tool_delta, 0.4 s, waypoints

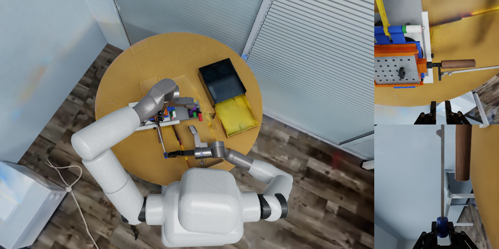R -100 1088 194, -99 0 -11, 0 100 -1, 18. L -142 989 362, -25 97 -4, 18 0 -98, 14. Camera 1227, 0 95 31, 100 0 0

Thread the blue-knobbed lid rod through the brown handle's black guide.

R503499498500500500482 L500500500500500500501
